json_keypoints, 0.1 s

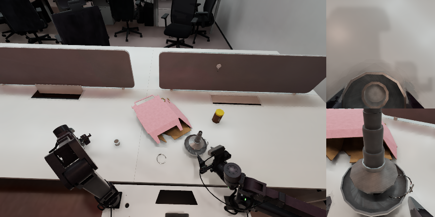R 199 -143 119, 84 41 -34, 44 -90 0, 85. L 247 556 32, 30 31 -90, 72 -70 0, 64. Camera -100 75 817, 64 0 -77, 2 -100 2
{"right": {"points": [97.4, -193.0, 160.0, 175.6, -96.2, 119.2, 221.9, -190.3, 119.5]}, "left": {"points": [210.7, 519.2, 140.4, 277.2, 526.7, 32.3, 217.1, 585.3, 32.0]}}

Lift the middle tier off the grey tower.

{"right": {"points": [97.5, -193.3, 160.0, 175.6, -96.1, 119.4, 222.2, -190.9, 119.7]}, "left": {"points": [211.0, 519.2, 138.8, 272.7, 530.1, 30.0, 219.9, 581.3, 30.1]}}
